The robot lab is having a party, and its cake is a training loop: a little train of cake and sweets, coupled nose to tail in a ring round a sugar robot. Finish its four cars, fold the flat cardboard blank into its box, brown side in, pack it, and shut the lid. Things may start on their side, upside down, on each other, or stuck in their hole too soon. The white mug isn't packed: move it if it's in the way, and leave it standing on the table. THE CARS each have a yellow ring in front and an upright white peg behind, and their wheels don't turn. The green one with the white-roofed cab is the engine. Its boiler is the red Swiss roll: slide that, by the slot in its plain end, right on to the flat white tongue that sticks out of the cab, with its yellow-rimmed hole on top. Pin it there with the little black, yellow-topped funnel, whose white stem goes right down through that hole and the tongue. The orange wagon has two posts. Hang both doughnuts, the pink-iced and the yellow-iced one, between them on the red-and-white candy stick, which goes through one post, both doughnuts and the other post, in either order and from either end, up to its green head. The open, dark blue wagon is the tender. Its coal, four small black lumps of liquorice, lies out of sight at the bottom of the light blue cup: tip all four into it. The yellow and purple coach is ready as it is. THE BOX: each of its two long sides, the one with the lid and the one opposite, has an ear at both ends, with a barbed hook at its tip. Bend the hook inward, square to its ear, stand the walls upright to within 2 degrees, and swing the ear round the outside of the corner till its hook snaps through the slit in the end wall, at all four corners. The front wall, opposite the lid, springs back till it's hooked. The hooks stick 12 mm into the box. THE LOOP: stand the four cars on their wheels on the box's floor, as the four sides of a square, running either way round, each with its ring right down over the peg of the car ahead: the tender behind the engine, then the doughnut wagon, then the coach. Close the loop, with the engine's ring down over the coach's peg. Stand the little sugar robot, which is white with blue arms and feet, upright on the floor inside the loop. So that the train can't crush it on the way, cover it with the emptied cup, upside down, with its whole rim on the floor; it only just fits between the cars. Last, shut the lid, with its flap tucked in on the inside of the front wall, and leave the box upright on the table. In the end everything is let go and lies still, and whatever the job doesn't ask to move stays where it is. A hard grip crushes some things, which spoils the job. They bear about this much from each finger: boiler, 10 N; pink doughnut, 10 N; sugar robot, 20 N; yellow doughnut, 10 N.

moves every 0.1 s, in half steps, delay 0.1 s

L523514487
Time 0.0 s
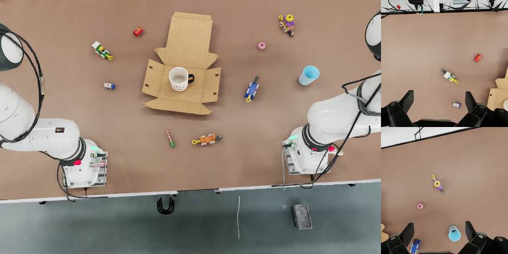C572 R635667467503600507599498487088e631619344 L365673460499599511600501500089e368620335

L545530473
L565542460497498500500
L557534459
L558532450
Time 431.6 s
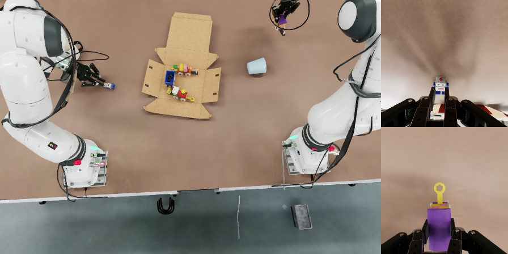C572 R609755472501600498595499531038e626632369 L384779396571569484522500598019e383634355

R431488460504512502490 L501486502
R422488454505514504490 L501484502
R436490466505512504490 L500488503
R431490463505512504490 L500492503
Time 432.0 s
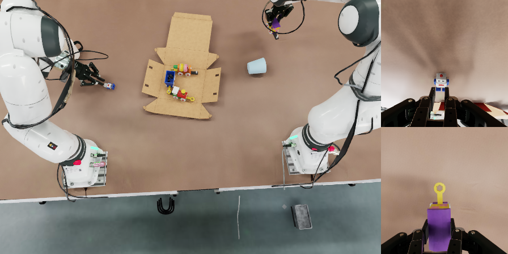C572 R600753466502600498596499527038e624629365 L384777396571569484522500598019e383633354

R429490461502512503490 L498496501
R420492456502514503490
R436494466504512505490
R432494464504512505490
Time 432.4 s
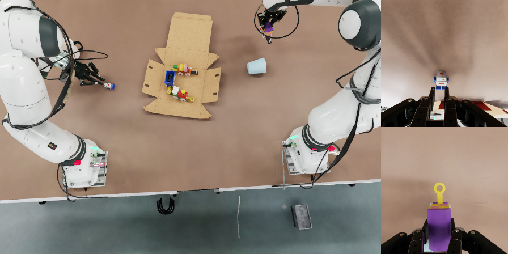C572 R591753459502600498597499524038e622627361 L384776396571569484522500598019e382632353

R429494461504512505490
R420492456504514505490
R433494466504512505490
R429494464504512505490
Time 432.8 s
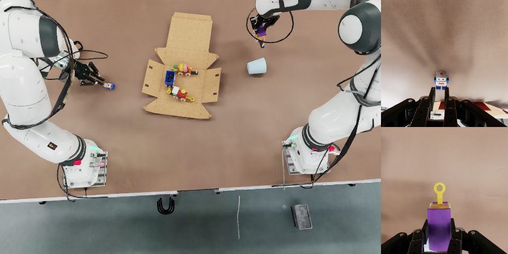C572 R582752452502600497598499520038e620626358 L384776396571569484522500598019e382632353

R425494462504512505490
R417496455504514505490
R431496467504512505490
R429496464504512505490
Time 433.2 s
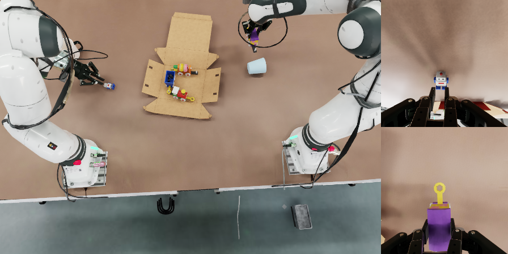C572 R574752447502600498598499517038e618625355 L384776396571569484522500598019e382632353

R428496462504514505490
R418498457504514505490
R433498469504512505490
R430498466504512505490
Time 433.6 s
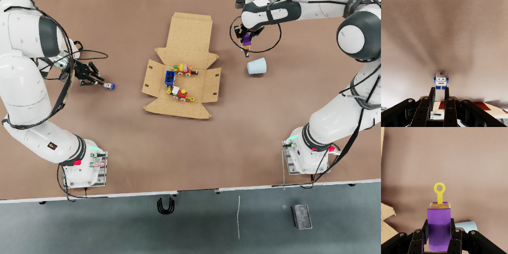C572 R563752439502600498599499513038e615624353 L384776396571569484522500598019e382632353

R426500464504512505490
R418500457504514505490
R431500467504512505490
R430500466504512505490
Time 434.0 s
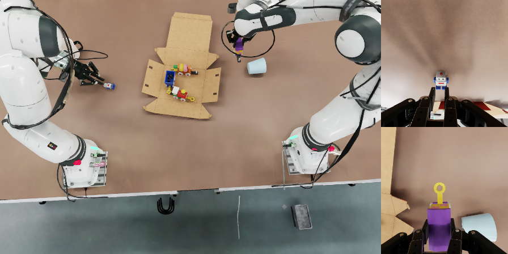C572 R555753433501600498600499509038e613624352 L384776396571569484522500598019e382632353

R427502465504512505490
R418504460502514503490
R433504469502510503490
R427508468502510503490
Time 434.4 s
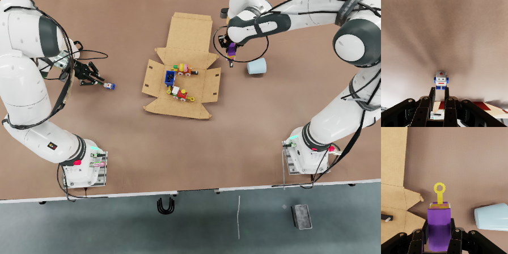C572 R544753425501600498600499505038e611624350 L384776396571569484522500598019e382632353

R424512468502512503490
R415516465502514503490
R428516475502510503490
R422522474502510503490
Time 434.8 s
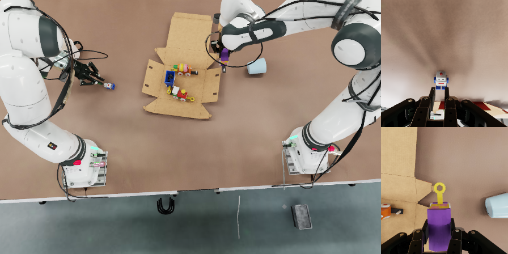C572 R537753419501600498600499501038e609624349 L384776396571569484522500598019e382632353

R415526475502512503490
R404530471501514504490
R416526479501510504490
R410530479501510504490
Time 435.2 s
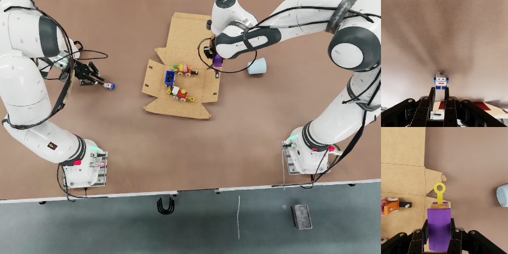C572 R528755411501600499600499497038e605625348 L384776396571569484522500598019e382632353

R407532478501512504490
R400536472501512504490
R414530481501510504490
R414536481501510504490
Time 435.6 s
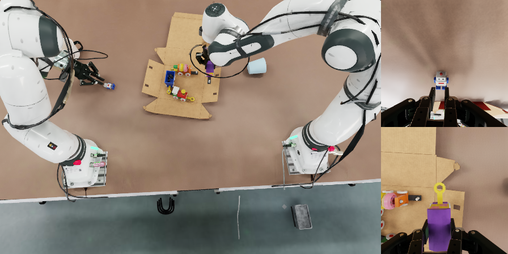C572 R519758405501600499600499494038e601627349 L384776396571569484522500598019e382632353

R421536486501510504490
R422538487499510506490
R427536488499510506490
R438532495499508506490
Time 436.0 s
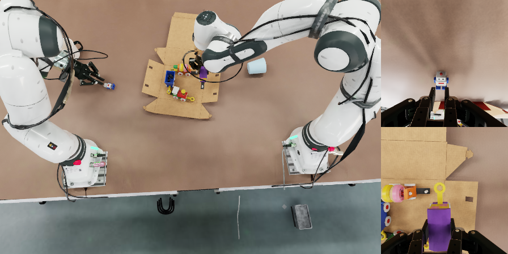C572 R511761400501600499600499491038e597629351 L384776396571569484522500598019e382632353

R444532500500508503490
R452530504500508503490
R454530506501506504490
R456530506501506504490
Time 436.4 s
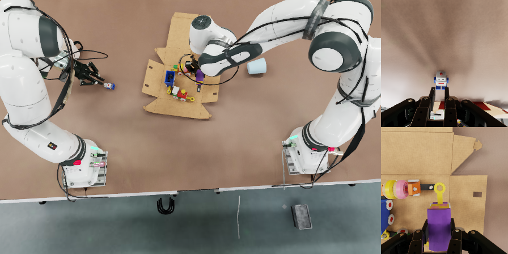C572 R508764398501600499599499489038e595631352 L384776396571569484522500598019e382632353

R458530505501506504490
R458530505501506504490
R458530505501506504490
R461526508501506504490
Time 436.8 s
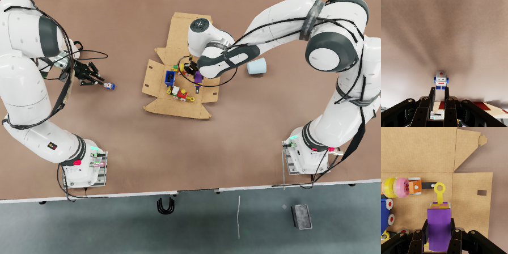C572 R506767397501600498599499489038e593633353 L384776396571569484522500598019e382632353

R465522510502506503490
R469518512502506503490
R470514513502506503490
R470514513501506504490
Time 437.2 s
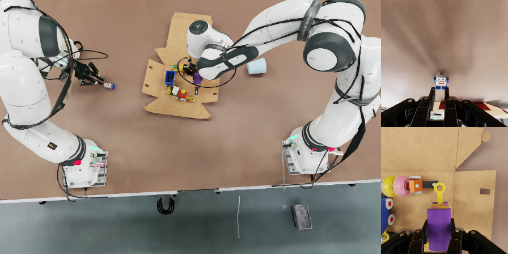C572 R505768397501600499599499489038e592634353 L384776396571569484522500598019e382632353

R470514513
R474514512
R482512506
R490508503
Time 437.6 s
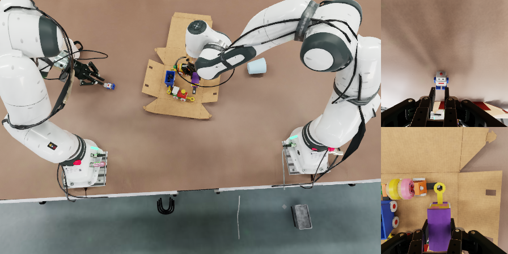C572 R503769398499600499599500487038e591635354 L384776396571569484522500598019e382632353

hold
R500496500
R504494499
R504494499
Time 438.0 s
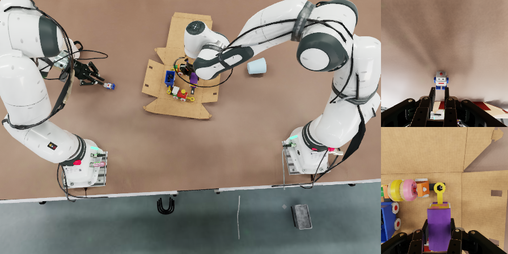C572 R501770398499600499599501486038e590636355 L384776396571569484522500598019e382632353

R506494498
R506494498
R506494498
R506494498
R506494498
R506494498
R506498498 L498508501498500491520
R506504498 L496514501497498482520
R509510498 L494522502497498480519
R509514498 L490534503497498480505
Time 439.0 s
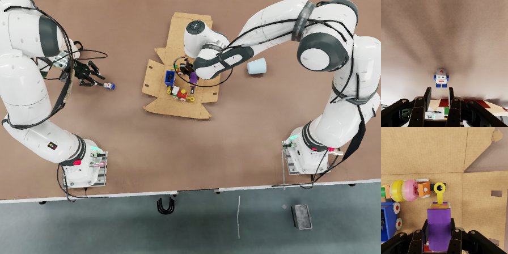C572 R501770399499600499599501486038e590636355 L384775396573566484522500598037e382633354

R507512499 L492542506499498486500
R504510499 L501544507500498490500
R502510499 L506536511502498493500
R500508500 L510532510502498493500
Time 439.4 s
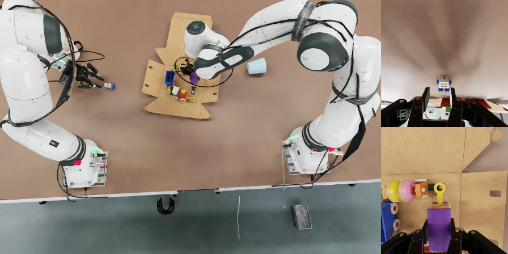C572 R501770399499600499599501486038e590636355 L383778395576562482522501598039e380637359

R500508500 L510530510502496493500
R500508500 L507526509502496493500
R500508500 L507526509502496493500
R500506500 L510524510502496493500
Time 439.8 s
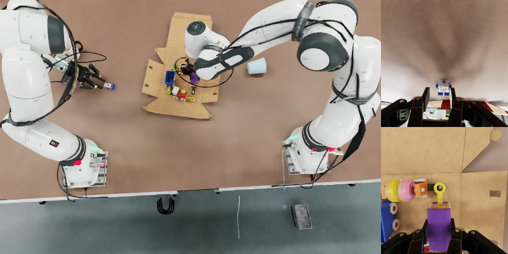C572 R502771398499600499599501486038e590636355 L384780395576562481523502597039e382639361

R498504501 L509522511504494495500
R498502501 L507520509505494494500
R497502502 L505518509504494495500
L503518508504496495500
